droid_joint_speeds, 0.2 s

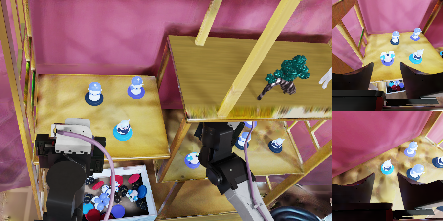R joints 18 82 85 -26 46 16, 412 -219 359, 83 -49 -27, -50 -86 1, 59. L joints -13 64 103 -45 -8 -1, 291 188 511, 99 -9 -10, -9 -100 1, 71. Camera -93 195 1158, 55 -26 -79, -15 -96 22

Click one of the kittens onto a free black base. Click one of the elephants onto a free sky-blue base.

[-0.19, 0.18, -0.01, 0.26, -0.16, -0.09, 0.31, 0.08, 0.14, -0.17, 0.31, 0.08, 0.01, 0.17]
